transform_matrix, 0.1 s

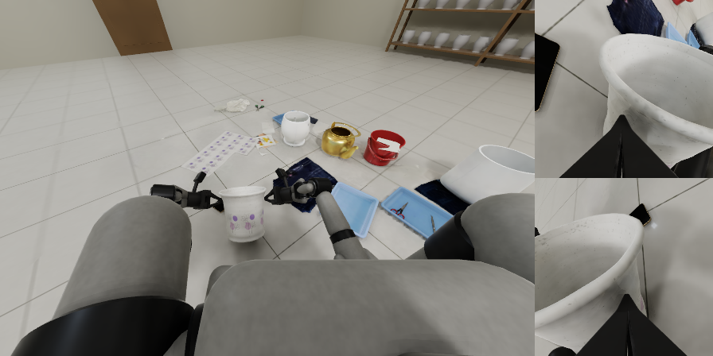R 502 67 163, 27 77 -58, 44 -64 -64, 0. L 486 260 167, 36 -74 -57, -37 -67 64, 0. Base. Camera 63 61 742, 69 0 -72, 0 -100 0
right matrix: 0.857 0.439 0.271 0.502 0.083 -0.636 0.767 0.067 0.509 -0.635 -0.581 0.163; gripper: 0.000
left matrix: 0.856 -0.372 0.359 0.486 0.017 -0.673 -0.739 0.260 0.517 0.639 -0.570 0.167; gripper: 0.000
base: 0.000 0.000 0.000

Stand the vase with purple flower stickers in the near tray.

right matrix: 0.865 0.439 0.244 0.483 0.093 -0.617 0.782 0.065 0.493 -0.653 -0.574 0.167
left matrix: 0.869 -0.374 0.324 0.467 0.005 -0.648 -0.761 0.258 0.494 0.663 -0.562 0.170
